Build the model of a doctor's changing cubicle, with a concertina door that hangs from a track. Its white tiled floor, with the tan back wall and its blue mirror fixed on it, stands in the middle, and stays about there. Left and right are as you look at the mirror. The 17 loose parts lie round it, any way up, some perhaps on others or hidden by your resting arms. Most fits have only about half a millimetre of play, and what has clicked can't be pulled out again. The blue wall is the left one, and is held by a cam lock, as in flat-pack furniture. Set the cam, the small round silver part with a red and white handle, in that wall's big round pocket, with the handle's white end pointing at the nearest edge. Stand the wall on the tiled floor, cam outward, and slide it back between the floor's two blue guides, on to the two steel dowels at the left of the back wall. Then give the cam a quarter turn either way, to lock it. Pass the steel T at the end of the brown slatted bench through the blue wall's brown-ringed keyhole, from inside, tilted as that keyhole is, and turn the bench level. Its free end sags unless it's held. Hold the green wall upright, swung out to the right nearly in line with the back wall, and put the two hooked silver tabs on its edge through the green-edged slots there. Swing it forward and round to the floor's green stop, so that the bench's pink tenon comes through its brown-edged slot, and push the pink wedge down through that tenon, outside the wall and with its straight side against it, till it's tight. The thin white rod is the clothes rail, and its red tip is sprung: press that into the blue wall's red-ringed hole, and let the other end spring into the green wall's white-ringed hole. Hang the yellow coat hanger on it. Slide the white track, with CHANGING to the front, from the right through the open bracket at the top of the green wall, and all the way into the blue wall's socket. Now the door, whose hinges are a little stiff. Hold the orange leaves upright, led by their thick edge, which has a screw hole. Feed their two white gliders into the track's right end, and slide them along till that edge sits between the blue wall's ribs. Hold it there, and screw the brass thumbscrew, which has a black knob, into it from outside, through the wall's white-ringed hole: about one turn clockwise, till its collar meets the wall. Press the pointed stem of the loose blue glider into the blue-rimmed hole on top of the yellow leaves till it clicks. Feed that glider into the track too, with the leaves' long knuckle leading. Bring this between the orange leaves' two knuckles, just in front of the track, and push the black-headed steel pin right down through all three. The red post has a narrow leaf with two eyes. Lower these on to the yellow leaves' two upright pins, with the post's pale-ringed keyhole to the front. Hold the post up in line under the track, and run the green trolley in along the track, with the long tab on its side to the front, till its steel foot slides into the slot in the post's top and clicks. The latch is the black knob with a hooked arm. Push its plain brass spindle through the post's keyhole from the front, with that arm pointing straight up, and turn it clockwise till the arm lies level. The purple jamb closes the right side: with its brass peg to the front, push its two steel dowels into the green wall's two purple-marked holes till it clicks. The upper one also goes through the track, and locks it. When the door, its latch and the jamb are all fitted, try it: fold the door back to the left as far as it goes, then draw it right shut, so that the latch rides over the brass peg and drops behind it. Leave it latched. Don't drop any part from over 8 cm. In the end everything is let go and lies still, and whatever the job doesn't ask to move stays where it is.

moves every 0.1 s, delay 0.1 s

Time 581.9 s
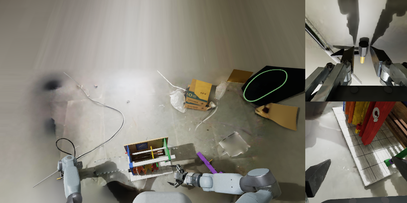C560 R516871325427562528516476596101e619747290 L334890324455589491530506405026e406783259

hold
hold
hold
L500501499500500500473
L500501499500500500473
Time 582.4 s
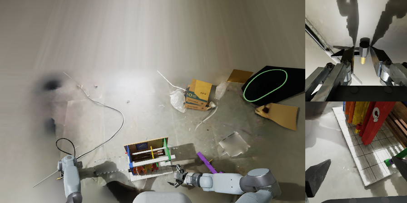C560 R516871325427562528516476596101e619747290 L334890324455589491530506405016e406782260

L500500499500500500484
L500500499500500500486
L500500499500500500486
L501500499500500500486
hold
hold
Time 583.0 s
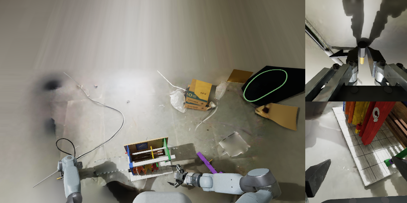C560 R516871325427562528516476596101e619747290 L334890324455589492529506405015e406782259

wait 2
L500486500
L500473500
L511475504504505498490
L524483505508509495490
L534493500508511494490
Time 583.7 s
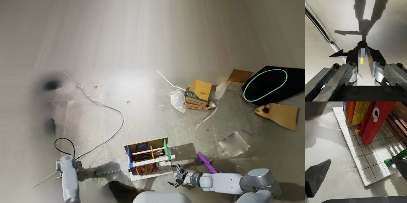C560 R516871325427562528516476596101e619747290 L340883324459591498525509403015e405783249

L535496499508511494490
L529497501507509495490
L529497500508509496490e498495466
L533497501509511495490e498493464
L529498497506510496490
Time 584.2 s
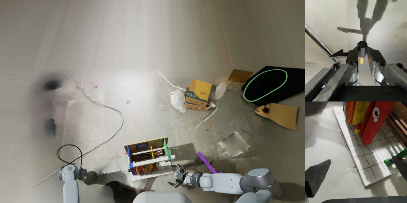C560 R516871325427562528516476596101e619747290 L357882323470594517509520402015e407783231

L530497498507509495490
L533496500508510494490
L530497498507509495490
L531497499507509495490
L534497499508510494490
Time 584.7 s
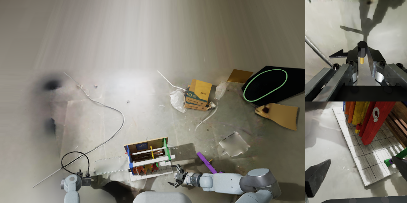C560 R516871325427562528516476596101e619747290 L373881322484593532496532405015e408780217

L532497497507509494490e497489478
L532497496507508495490e496488479
L534497498508510495490
L535498497507509494490
L534498495507509494490
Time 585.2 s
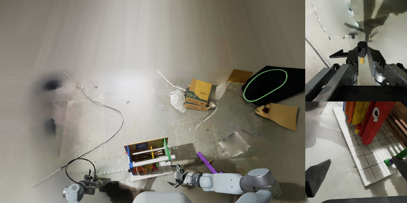C560 R516871325427562528516476596101e619747290 L390880321500589546485546412015e408775207

L537496497508509493490
L534497495506509494490
L534497496507509494490
L536496497508509494490
L534497494506508494490e492490493
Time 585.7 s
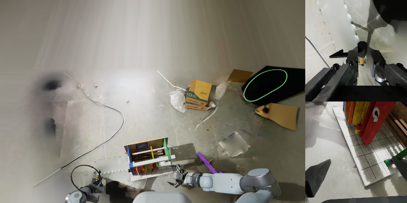C560 R516871325427562528516476596101e619747290 L408877320519580557478560423015e408772201

L535497494506509493490e488489496
L536496495507510493490
L533498494506509494490
L533498493506509494490
L535497494507509494490e484492505
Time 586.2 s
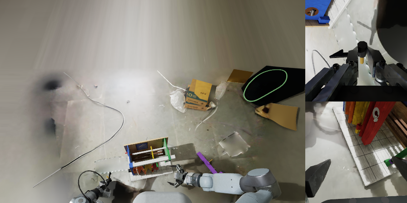C560 R516871325427562528516476596101e619747290 L425874317537569562475571435015e405768199

L534498493506509494490e480491508
L535499492505510494490
L537498494506510494490
L536496496506509493490
L535496496506509493490e487499515
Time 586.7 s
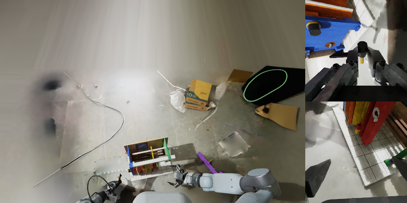C560 R516871325427562528516476596101e619747290 L444872314555557561475581448015e400767203

L535496497507509494490e485499518
L528498496505507496490
L529498497505506496490
L533496499506507495490
L525497500504505496490e495504515
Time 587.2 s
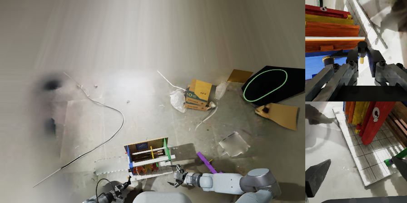C560 R516871325427562528516476596101e619747290 L460869312568544559477589460015e398769209

L525497501505505496490e494504517
L530496501507507496490
L535496502507506495490
L532496504508504495490
L531496506508503495490
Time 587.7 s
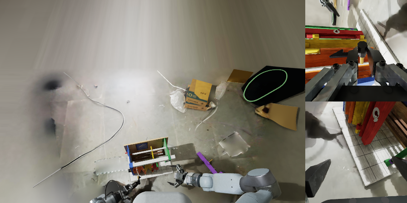C560 R516871325427562528516476596101e619747290 L475866313577531556482595473015e400774215

L530496507508503495490e509513517
L530495509509502496490e510513517
L530496508509502496490
L531495509509501496490
L526496511509500497490
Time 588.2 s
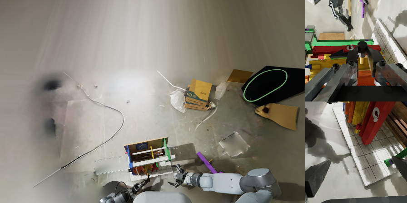C560 R516871325427562528516476596101e619747290 L491863316580515557490599489015e407781221

L522496510508499497490
L513498506504499498490
L510499505503499498490
L509498506505498499490
L511498505504498499490
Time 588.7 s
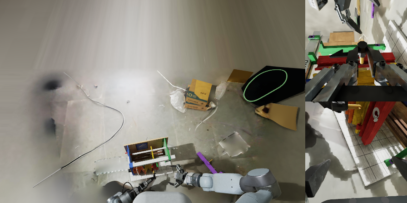C560 R516871325427562528516476596101e619747290 L499861320579506561494600498015e414786224

L509499503503499499490
L506499503503499499490
L506499504503499499490
L507500503503500499490
L507499504503499499490
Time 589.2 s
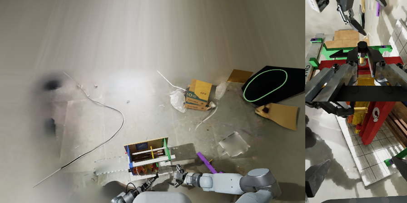C560 R516871325427562528516476596101e619747290 L503861321578501562497600503015e418788225

L504500503
hold
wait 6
L499500502
L499501505499500501490
L499501506
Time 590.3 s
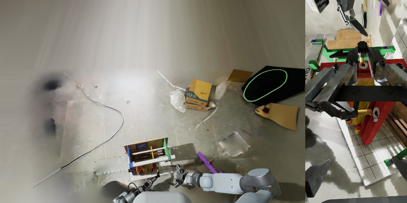C560 R516871325427562528516476596101e619747290 L504861323578500563496600504015e420789226

L499500507499499501490
L499499506
L500498503
hold
hold
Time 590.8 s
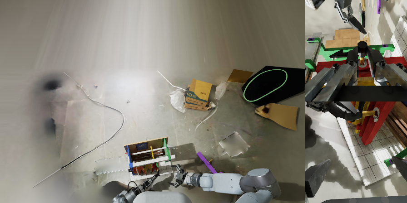C560 R516871325427562528516476596101e619747290 L504861324577502564495600503015e420789227

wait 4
L499500502499501500490
L499500504
L498500506
L498499506
L498500506
L498501506
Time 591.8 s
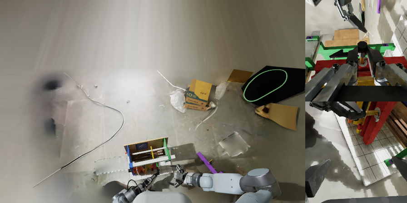C560 R516871325427562528516476596101e619747290 L504861326578502563495600502015e420789228

L498501507
L498500507
L498499505
L499500502
hold
